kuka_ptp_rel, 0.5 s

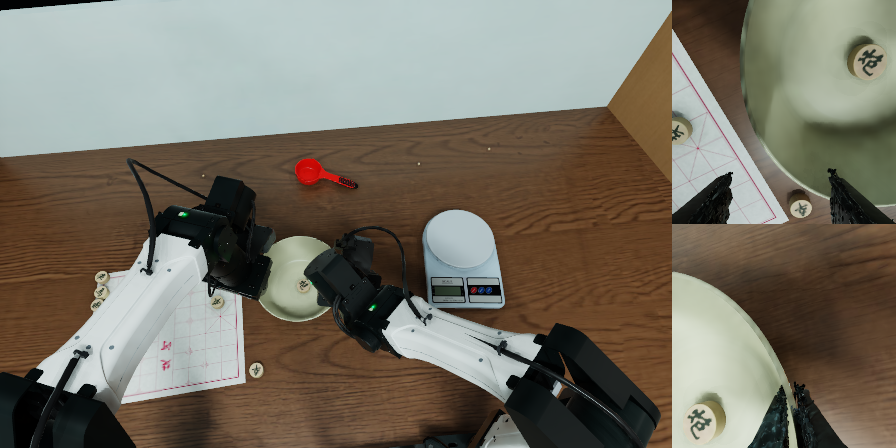R joints 44 90 47 -10 22 48, 321 -39 98, 66 10 -74, -13 -96 -25, 6. L joints -21 94 77 -64 4 3, 304 121 143, 11 -11 -99, -40 -91 5, 39. Camera 23 -15 813, 50 -3 -87, -10 -99 -2

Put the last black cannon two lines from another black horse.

R: GRIP(0.0)
L: PTP_REL {A1 -4.75, A2 7.64, A3 7.57, A4 -0.08, A5 1.28, A6 -1.31}
L: GRIP(39.6)
